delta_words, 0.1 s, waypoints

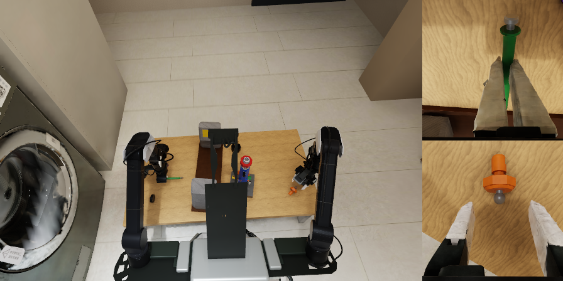R 406 1120 482, -31 92 -25, -64 0 77, 51. L -277 1133 528, -2 100 1, -4 -1 100, 9. Camera 1439, -2 83 56, 100 3 0

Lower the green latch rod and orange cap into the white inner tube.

R left 3 down 7 near 3 tipaway 0 close 1 L right 0 tipaway 0 close 9
